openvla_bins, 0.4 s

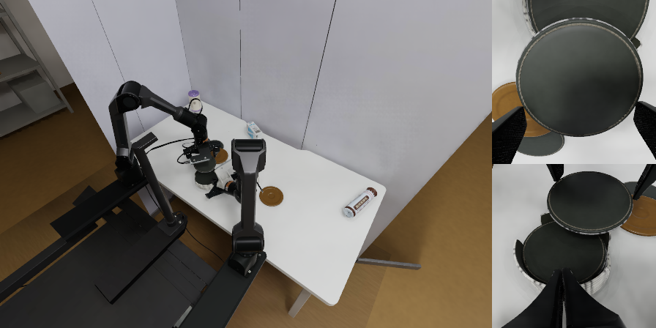R -143 77 1065, -63 -13 77, 70 -53 48, 0. L -198 -31 1123, -8 54 84, -95 23 -24, 98. Camera 890, 0 -67 -74

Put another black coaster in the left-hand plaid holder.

128 128 128 128 128 128 0 130 135 122 130 136 137 206
